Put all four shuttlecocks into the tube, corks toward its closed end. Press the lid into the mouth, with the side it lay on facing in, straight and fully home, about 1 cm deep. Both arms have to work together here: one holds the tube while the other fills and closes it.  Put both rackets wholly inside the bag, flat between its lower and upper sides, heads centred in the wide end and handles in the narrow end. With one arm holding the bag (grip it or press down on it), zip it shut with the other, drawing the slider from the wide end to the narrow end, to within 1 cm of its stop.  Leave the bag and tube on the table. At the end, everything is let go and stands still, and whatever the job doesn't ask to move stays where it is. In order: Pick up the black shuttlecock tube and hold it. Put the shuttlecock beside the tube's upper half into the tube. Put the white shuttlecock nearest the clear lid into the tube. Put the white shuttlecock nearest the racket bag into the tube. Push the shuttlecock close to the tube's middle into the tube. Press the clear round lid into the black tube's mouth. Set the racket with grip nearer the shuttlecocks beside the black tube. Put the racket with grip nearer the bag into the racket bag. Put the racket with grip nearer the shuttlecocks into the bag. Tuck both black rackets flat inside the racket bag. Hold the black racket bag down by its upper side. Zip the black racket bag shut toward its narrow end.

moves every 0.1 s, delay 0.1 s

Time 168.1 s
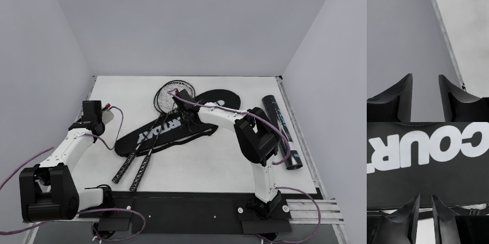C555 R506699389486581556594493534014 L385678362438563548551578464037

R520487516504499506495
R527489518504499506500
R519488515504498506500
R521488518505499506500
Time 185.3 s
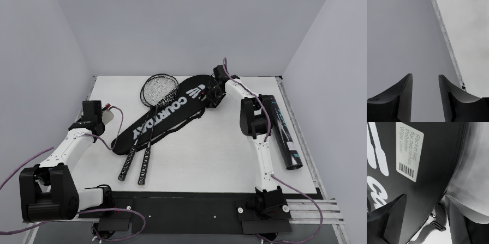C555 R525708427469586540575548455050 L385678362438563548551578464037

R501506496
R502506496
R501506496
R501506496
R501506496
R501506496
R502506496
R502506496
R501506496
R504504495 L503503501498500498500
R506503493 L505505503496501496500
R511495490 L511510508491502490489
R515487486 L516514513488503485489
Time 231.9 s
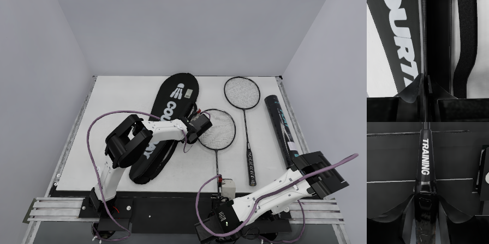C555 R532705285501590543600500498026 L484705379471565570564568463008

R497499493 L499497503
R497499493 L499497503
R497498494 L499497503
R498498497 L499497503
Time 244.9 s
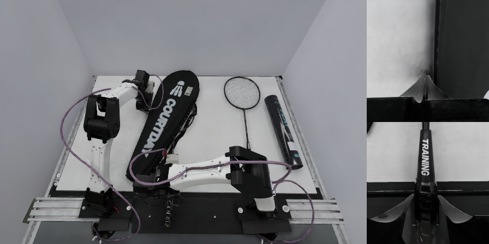C555 R485705312500591541600499501026 L450711414509592537598497482000

R500506535500496500490 L500498503
R500506534500496501490 L500498502
R500506532500496501490
R499507529500496501490
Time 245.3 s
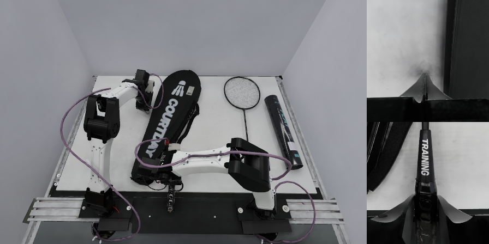C555 R487706322501591542600498501026 L450711414509592538598498483000

R497506522500496502490
R496506518500496502490
R495506514500496502490
R494505512500497502490
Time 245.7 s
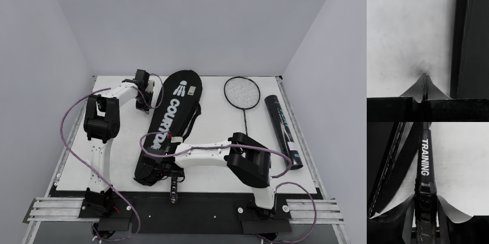C555 R489707329502590543600497501026 L450711414508592538598498483000

R493505511500497502490
R493506510500497502490
R492506508499497502490
R492506508499497502490
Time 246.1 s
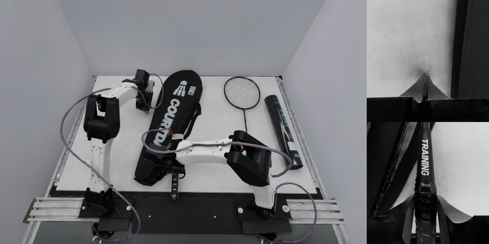C555 R490707333502590543600497501026 L450711414509592538598498483000

R492507508499497502490
R492507508499497502490
R491507505499497502490
R490507503499497502490
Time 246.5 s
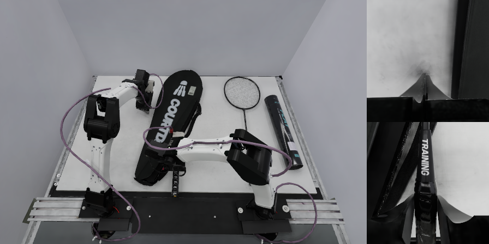C555 R490707335502590544600497501026 L450711414509592538598498483000

R490507500499497502490
R489507500499497502490
R490507500499497502490
R490507500499497502490
R490507500499497502490
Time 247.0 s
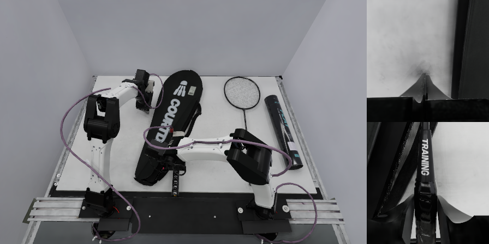C555 R490707336502590544600498501026 L450711414509592538598498483000

R492506499499497502490
R494503498499497501490
R496501498499498501490
R497500498
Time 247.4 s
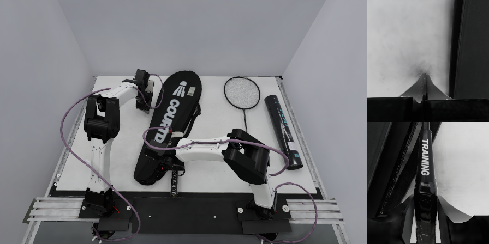C555 R488709336500590544600498502026 L450711414509592538598498483000

R497500498
R498500497
R498500498
R499500498
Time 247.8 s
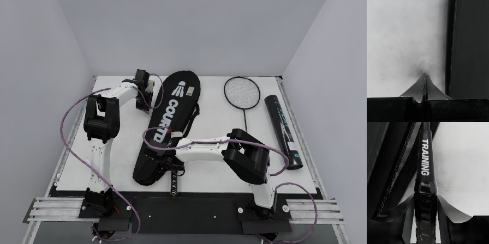C555 R488709336500590544600499503026 L450711414509592538598498483000

R499500498
R499500498
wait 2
R501500501
R502500503
R505500507499499500490
R508501511
R510502515500498500490
R513502518
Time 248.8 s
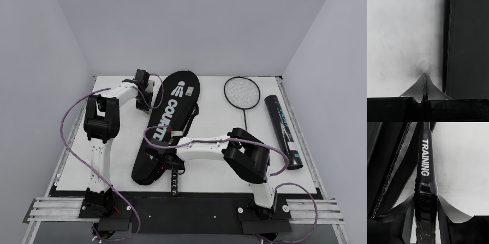C555 R488709338498591542600500505026 L450711414509592538598498483000

R515503518502498500490
R516501518
R515499519
R515497521503499500490
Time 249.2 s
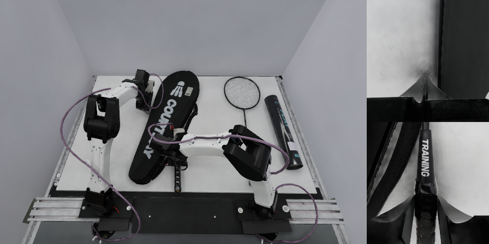C555 R491711342497591541600500507026 L450711414509592538598498483000

R517498522504499500490
R519499523504499499490
R519499523504499499490
R519499525505500499490
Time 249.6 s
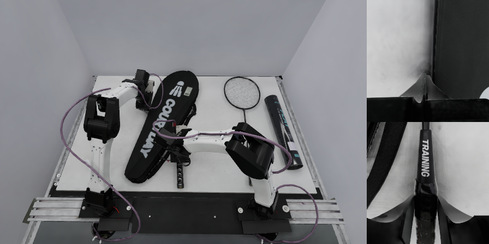C555 R493711346496592540600501509026 L450711414508592538599499483000

R517500522505500499490
R515500519506500499490
R513500515506501498490
R511500513506501498490
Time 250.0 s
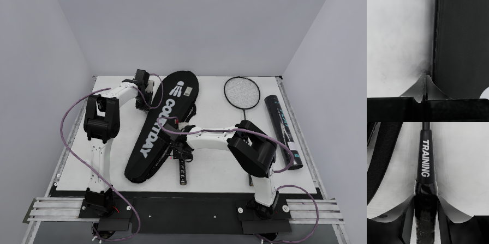C555 R495711349495592539600502510026 L450711414507592538599499483000

R511500513506501498514
R511500513506501498512
R511500513506501498511
R509500510505503498500
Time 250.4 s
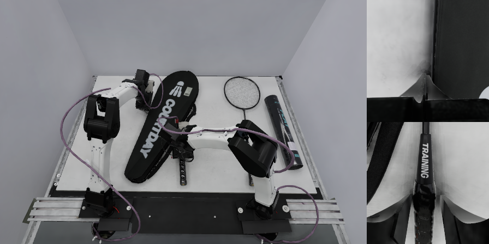C555 R496711350494591541599501512037 L450711414508592538599499483000

R508500506504503498500
R508500504503503498500
R508495503502503498500
R508490502502503498500
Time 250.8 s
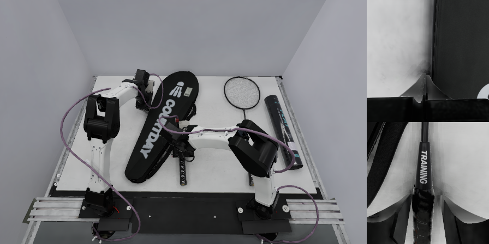C555 R496711351494590543599501512037 L450711414508592538599499483000

R508479502501503498500
R506468500500503498500
R504462499
R500458501
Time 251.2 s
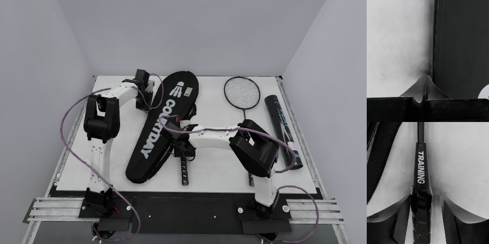C555 R498708352497591542599498511037 L450711414508592538598498483000

R504465501501502502500 L499493500
R511474500 L498485500
R525481499500503501500 L496471500
R538485498499503501500 L495456501
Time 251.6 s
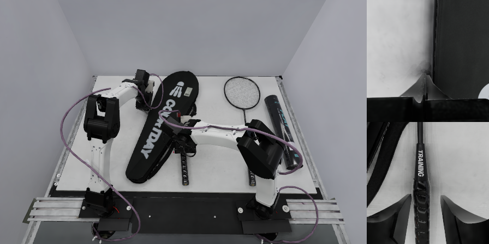C555 R500702353497590544599499510037 L450710414508592537598498483000

R541488495498503500500 L494450502
R540488496498502502506 L495451495501501502514
R536488496498501503506 L495455486499501504509
R539491494497501503500 L495457481498502506508
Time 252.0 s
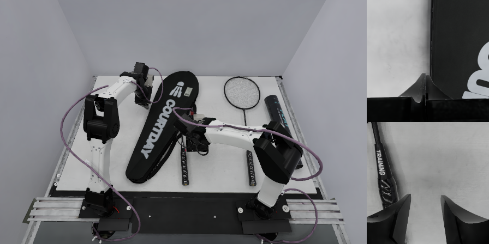C555 R514700353501590543600496506040 L451701415508592537598498483006

R526491495498500504500 L496464485499502506500
R525491496498500504500 L500471478498502509516
R526492495498499504500 L505477469497503512517
R535493495497500504500 L509479461496504515512
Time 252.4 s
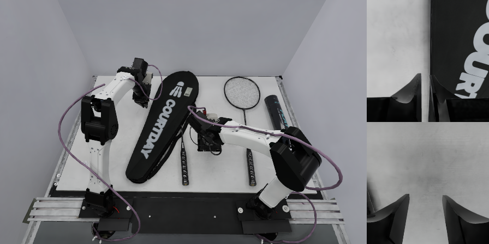C555 R526699352502591542600496503042 L450694410505594534598501482019

R526492496497500504500 L506482467497503513500
R525491496498499504506 L503485465496501514518
R526493494497498504506 L500488464495500515518
R536495492496499503500 L499491457493500517513
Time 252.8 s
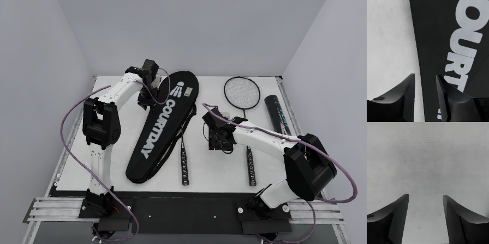C555 R539698353503591541600496501048 L456690400496595530596512475042

R527494494497499504500 L498490465495500514500
R526494494497498504500 L500488463495500515518
R528496491496497503500 L499487462496500515517
R536497491495498503500 L500487457495500517512
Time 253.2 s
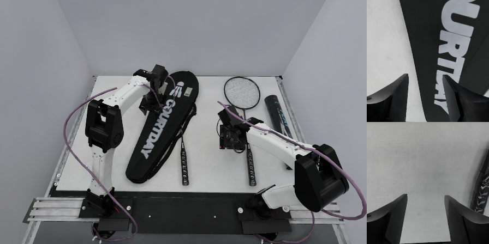C555 R549697353503591541600497498048 L459689392488596526594520471054

R527496491496498503500 L498488464496500515500
R525496491496497503506 L499488464498501516510
R526497491495496503506 L497489463499501517510
R532497490495497504500 L497489459500502518507
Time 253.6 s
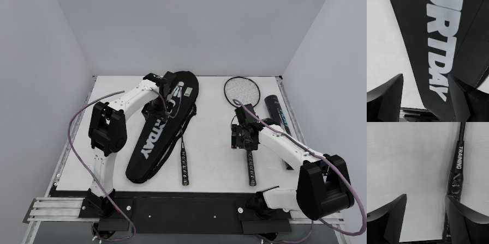C555 R563696353505592539600497496053 L463689381477595522589530466069

R529496491495498504500 L500489456503504519500
R519497491496496504500 L502490454506506520500
R507497492497495504500 L499491462507505518500
R499497493498495504500 L499491464509506518500
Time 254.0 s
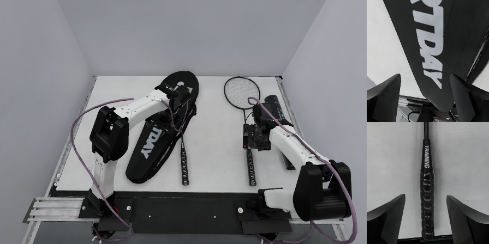C555 R573696352506593537600496494054 L467689368467591525582541460070

R495497494498497505500 L498492466510506519500
R492497495498497505500 L495492470510505518500
R492498495498498505500 L498491468511506518500
R492498495499499505500 L498491468511506518500
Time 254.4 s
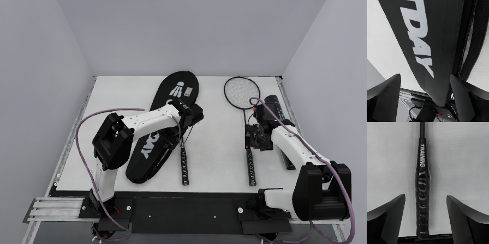C555 R574695352505593536600496497054 L472690356457584535570555455070

R492498496499499505500 L496490471511506518500
R493497497499500504500 L495489473510506517500
R495498497 L493490479509504516500
R497498499 L490492482508503516500
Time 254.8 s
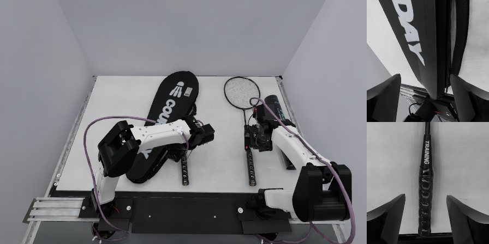C555 R573695350501594535600499498054 L476689346453577544561564454070

R498498501 L489494486507503516500
R499498502 L489496488506503515500
R499498503 L488497492505502515500
R500498503 L488496494505502514500
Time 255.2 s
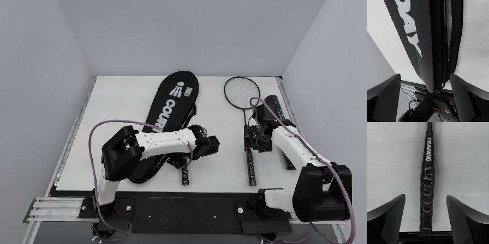C555 R572695350501594534600500498054 L477689341451572548557569455070

R500498503 L488496495505503514500
R500498503 L489495494505503513500
R500498503 L490495494504504513500
R500498503 L489495496504503513500
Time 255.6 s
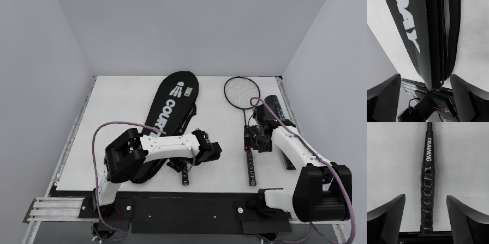C555 R572695350501594534600500497054 L477689338449570551554571456070

R501498503 L488495499503502512500
R501498502 L487495502503501511500
R501498502 L487494503503502511500
L488493503503502510500
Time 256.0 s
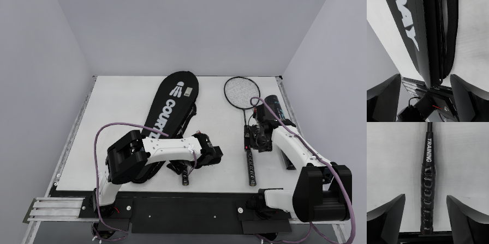C555 R572695350501594535600501497054 L477690337448569551553572456070

L488493503503502510500
L489495502502502509500
L492496502501501507500
L495497501501501504500
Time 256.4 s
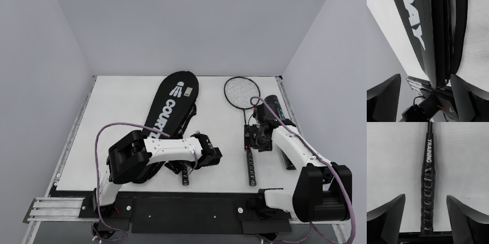C555 R572695350501594535600501497054 L475689338444564553547577457070

L498498500
hold
hold
hold
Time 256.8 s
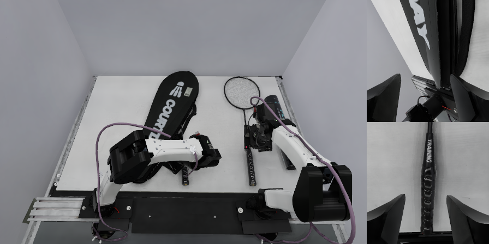C555 R572695350501594535600501497054 L474688338443562554544579457070

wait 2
R501505500 L498504500500498499500
R501510500 L496507500
R502521500 L490516500500495499500
R503533499500501500500 L486524501500493498500
R503542496 L485529502500491497500
R503545496 L485531504501490496500
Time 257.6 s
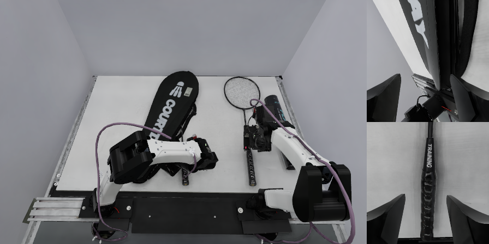C555 R572700351501593536600501497054 L469693337439560552542580458070

R502539499 L491529504501491495500
R502534501 L497528503500493495500
R502526501 L501522502500495495500
R502521499 L502518501499496496500
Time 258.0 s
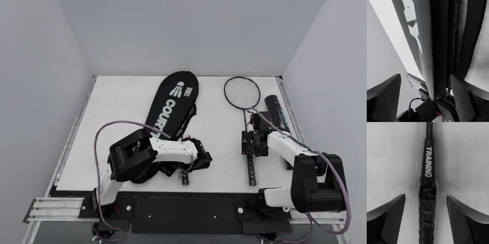C555 R573708351501593536600501497054 L466699338437560550546580461070

R502516497 L499513502499496496500
R502514495 L497510503498496497500
R502513493497501499460 L491509505498496497500
R502514490496501499460 L488507507498497497500
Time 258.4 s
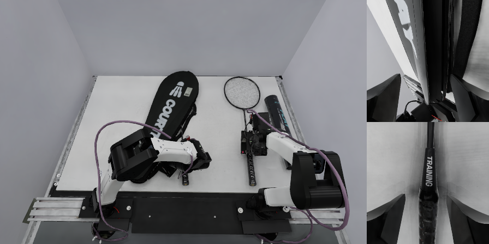C555 R572709353501592539600501497042 L465701339437560549547580463070

R502510489496501499460 L486505508498498497500
R502507488496500500475 L488502510499499496500
R502498486496501500475 L493498510500500495500
R502490484496501500475 L497497509501500495500
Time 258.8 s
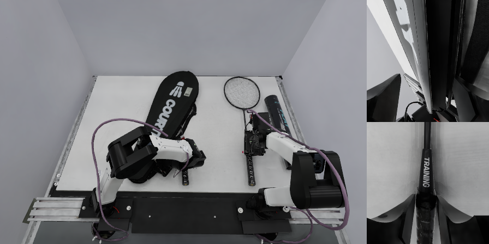C555 R573709353501592539600500497026 L459703340435560546547580462070

R499484477496500500490 L501495509501501495500
R497480473497500500490 L503494510501501496500
R490483466 L503491512501502496500
R485488461499499500490 L504487514501503496500
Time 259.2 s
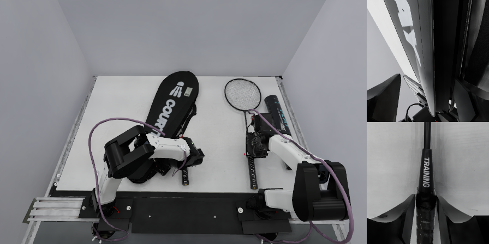C555 R573704347501593537600500496026 L459702341436561546547579461070

R484496464 L505487514502503496500
R484503458496499500490 L506485516502504496500
R485506455495501499490 L507484517502504496500
R486506457496501499490 L507484517502503496500
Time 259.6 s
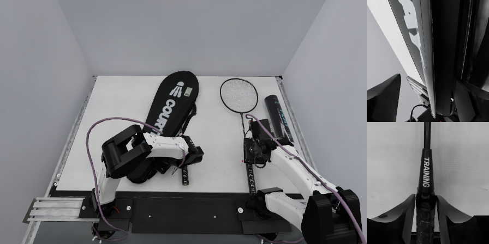C555 R567701338499592539600501501026 L459700342437561547546579459070

R486504456497502499490 L510484521502504495500
R488505453496503499490 L511484524502505495500
R491510449492503497490 L511486524502505495500
R494514440488503496490 L515488529503506495500
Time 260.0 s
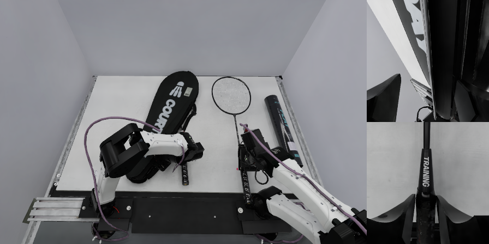C555 R559698332494588548600504505026 L459698345438562549544579457070

R500518432484504493490 L519490535503508495500
R502514443489506493490 L520491536502508494500
R505507468495508495490 L516494529502506495500
R510505487499511496490 L511496520502504497500
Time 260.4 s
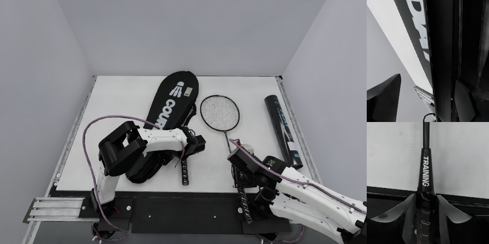C555 R553700314493593537599503513026 L463696352443563552544577454070

R513505496499511496490 L508497513502502498500
R512505498499508496490 L507497511502501497500
R510505498499505496490 L507497511502501497500
R510505498499504495490 L507498510502501497500
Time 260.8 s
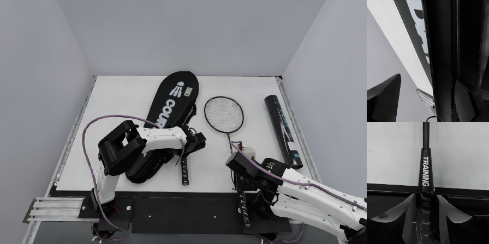C555 R554700313495593537600503506026 L464696353444563553543577453070

R509505498499503496490 L506498509502501497500
R507504498500502497490 L503499507
R504502499 L501500504
R502501499
